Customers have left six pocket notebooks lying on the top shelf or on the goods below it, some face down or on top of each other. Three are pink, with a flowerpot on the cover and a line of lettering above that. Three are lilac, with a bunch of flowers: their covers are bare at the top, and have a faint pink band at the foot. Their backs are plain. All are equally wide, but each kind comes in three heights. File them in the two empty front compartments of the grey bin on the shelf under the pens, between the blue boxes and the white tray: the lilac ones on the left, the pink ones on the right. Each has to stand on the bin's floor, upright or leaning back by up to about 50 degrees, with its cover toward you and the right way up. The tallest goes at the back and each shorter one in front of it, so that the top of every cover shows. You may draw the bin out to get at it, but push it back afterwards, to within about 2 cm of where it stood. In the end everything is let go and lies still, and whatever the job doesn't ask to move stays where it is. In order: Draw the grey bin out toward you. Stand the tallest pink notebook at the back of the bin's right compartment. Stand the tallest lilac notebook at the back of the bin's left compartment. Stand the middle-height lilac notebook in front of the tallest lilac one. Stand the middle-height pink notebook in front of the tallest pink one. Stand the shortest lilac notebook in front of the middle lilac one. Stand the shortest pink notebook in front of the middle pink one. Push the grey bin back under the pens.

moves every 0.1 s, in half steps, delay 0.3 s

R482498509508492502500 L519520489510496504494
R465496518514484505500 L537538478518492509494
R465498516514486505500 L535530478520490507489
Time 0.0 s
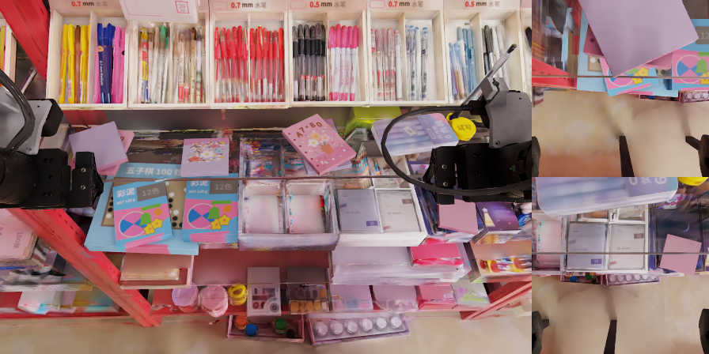C555 R568602321497588548600502502098 L432605317499590543600499506099

R461492514516484505500 L536512494528488505489
R461490512516484505500 L538512510532486506489
R463490510514484505500 L544526510524488503489
R463490510514484507500 L549524516524488501489
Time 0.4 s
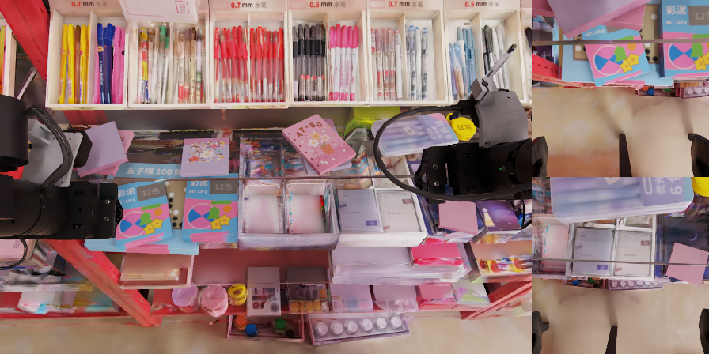C555 R565603323494586551600502507098 L439612312497589546600501504086

R463492510514484507500 L549518528528484499489
R461494510514482505500 L554522533528486497489
R461492510516482505500 L556522533528486495489
R461490510516482505500 L556520535528484495489
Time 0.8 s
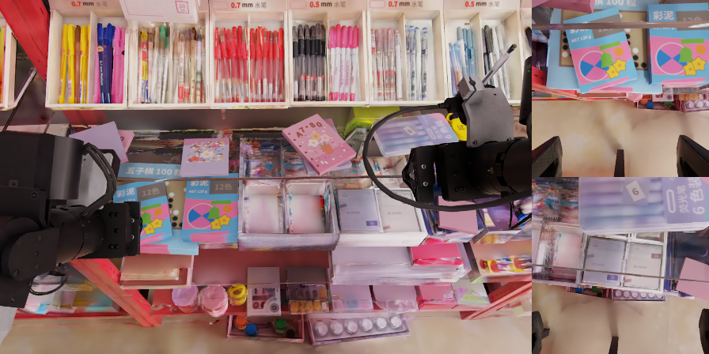C555 R561602325490583555599503513098 L448619311496585553600503504070

R461488510516482505500 L560520535528486495489
R470488508512486505500 L537506530524484495489
R470490508512486505500 L538510532524484495490
R468492508514486505500 L547514530524486495494
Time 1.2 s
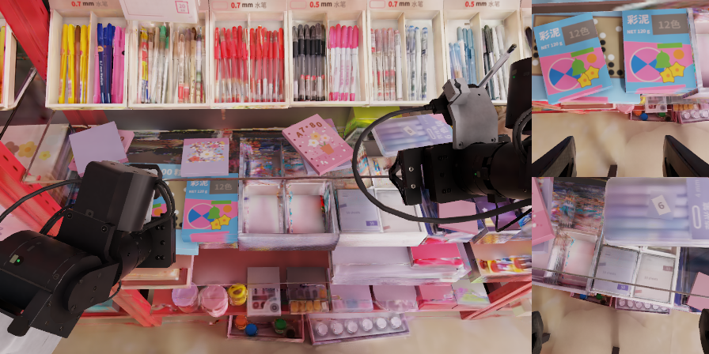C555 R555602326484579559598504521098 L461627313496580560600503502050

R464494506514484505500 L563526527524490495500
R462490506516482507500 L567530527524490495500
R461486510516482507500 L565526529526490493500
R459488510516482507500 L565524529526490493500
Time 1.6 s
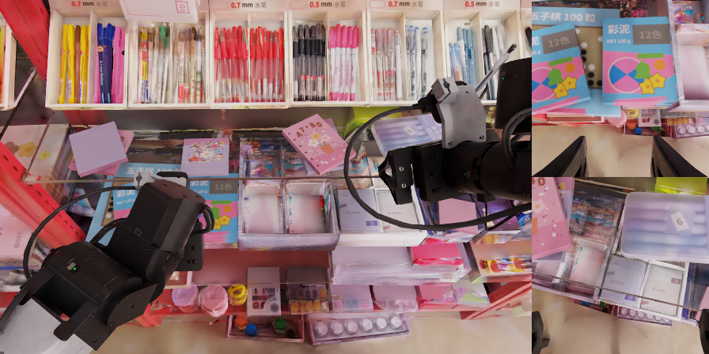C555 R552603327480576561596504527098 L470632315496575566600503503041

R459490510516482505500 L565524527524490493500
R460490508514482505500 L567526525524490493500
R462488508516484505500 L565528523524490493500
R462488508516482505500 L567530525524490493500
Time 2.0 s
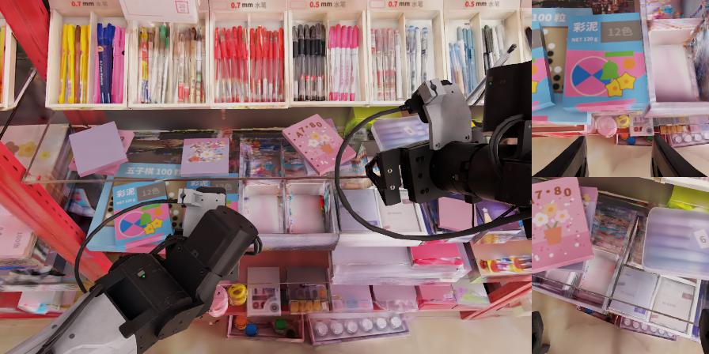C555 R547602329474573564594505533098 L482640317497571571600503502041

R462490508516482505500 L569528529524492493500
R462488508516482507500 L565524529522492493500
R462488508516482507500 L564514539522494493500
R462486506516484507500 L564504549524494493500
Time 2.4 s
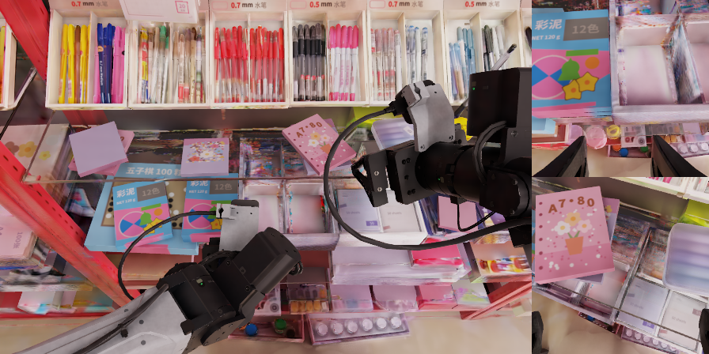C555 R542603330469569565592504540098 L493648319497566575600503501041

R464486506516484505500 L565494555524494491500
R470486504514486505500 L556480549522496491500
R476486505512488505500 L546480542520496493500
R478486503510490504500 L536484536518496495500
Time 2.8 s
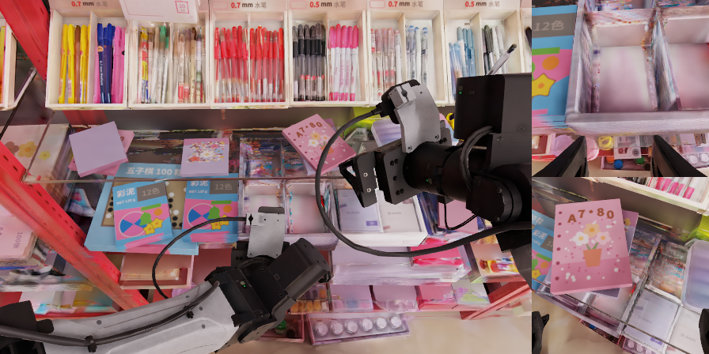C555 R538603332464566566589504545098 L501655322496563578600504502041

R478488501510490504500 L532494534514498499500
R480492501508490504500 L527496529512498501500
R484492499506492502500 L523492525510498501500
R484490499506492502500 L521490525510496499500
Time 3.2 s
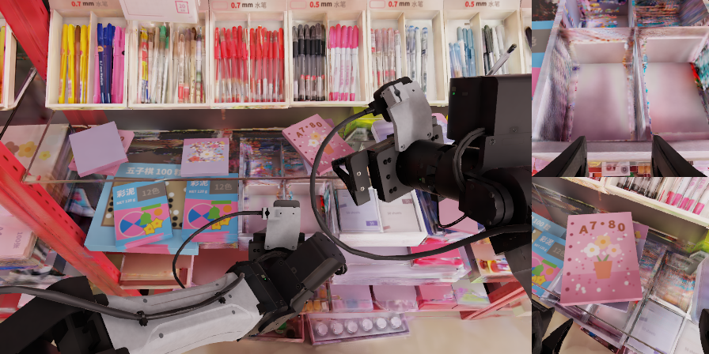C555 R535602333460563567587503549098 L508656328497558582600501503041

R484490499506492502500 L517492523510496501500
R486490501506494502500 L515494523510496501500
R484492501506494502500 L515496521510496501500
R486494499506494502500 L513492519508498500500
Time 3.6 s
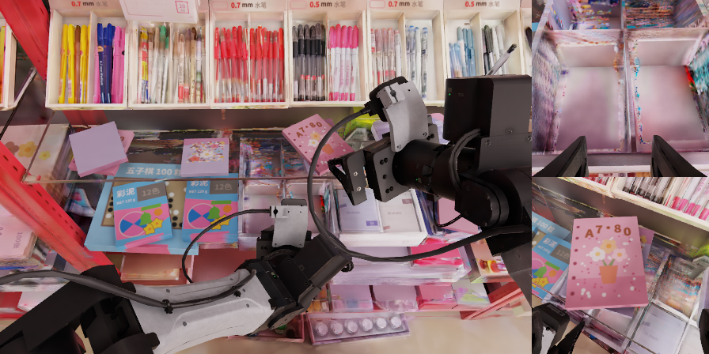C555 R534602333459562567586503550098 L511657330497556583600501502041

R490496499504494502500 L509488516508498500500
R492496500504496502500 L507484514508498500500
R492494498504496502500 L505484512508496500500
R492496498504496502500 L505486512506496500500
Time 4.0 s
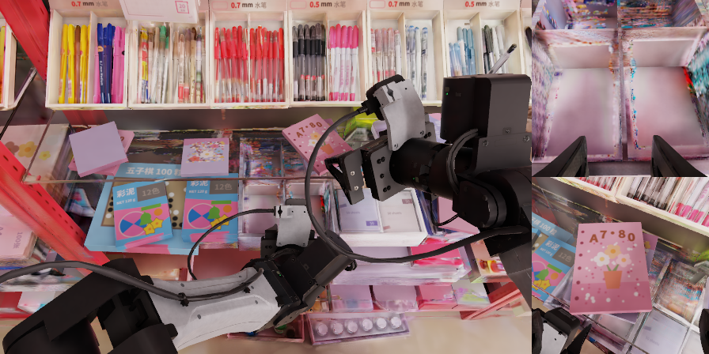C555 R533601333458561567586502551098 L512659331497556583600502502041

R494496498 L503488512506496500500
R494496498 L504490508
R496494498 L500496504
R498496498
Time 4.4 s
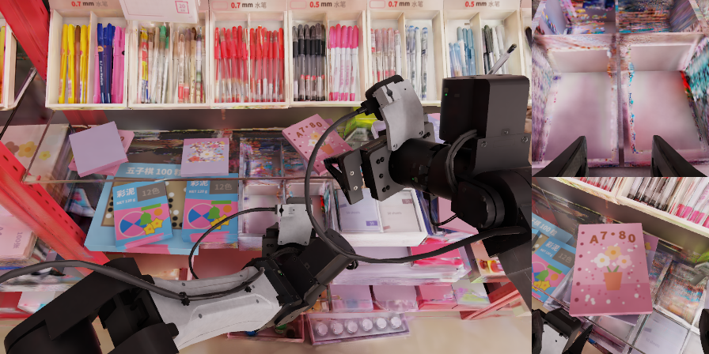C555 R532601333457560568586502552098 L513657332497554584600501503041

hold
hold
hold
hold
